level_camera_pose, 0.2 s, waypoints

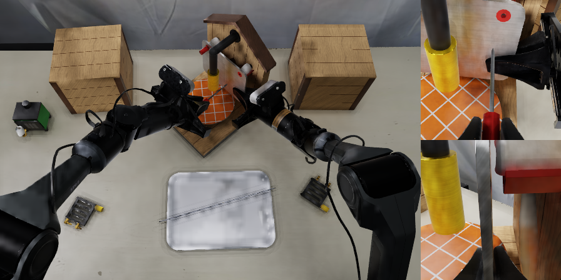R 66 723 496, -66 20 72, 74 0 68, 4. L -25 660 420, 61 55 56, 71 -7 -70, 10. Camera 852, -1 89 45, 100 1 0
R517681374434520572574500568004 L494665355561555556571493430010

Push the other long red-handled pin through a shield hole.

R517681374434520572574500568000 L496662356566552554567492427000
